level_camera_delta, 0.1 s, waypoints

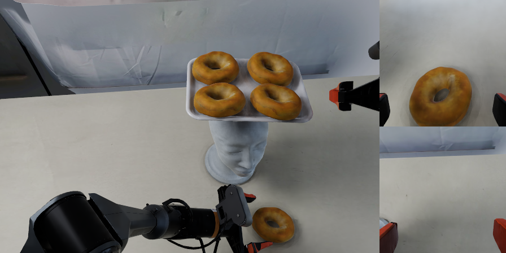R 354 437 424, -8 71 70, 99 2 10, 99. L 156 653 231, 88 43 20, 20 3 -98, 99. Camera 727, 0 79 61, 100 0 0

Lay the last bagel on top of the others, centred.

R505506499499501497501 L499512505496501500501
